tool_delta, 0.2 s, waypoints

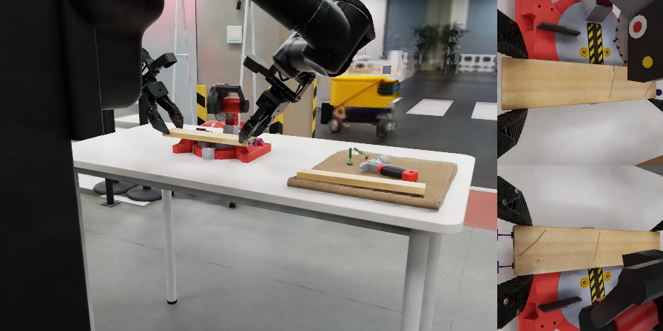R -6 289 1261, -51 82 27, 47 0 88, 61. L -224 288 1374, 50 83 -27, -46 -1 -89, 61. Camera 349, 0 27 96, 100 0 0

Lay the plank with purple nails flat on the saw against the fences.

R498516499499500500460 L503485502501501501459
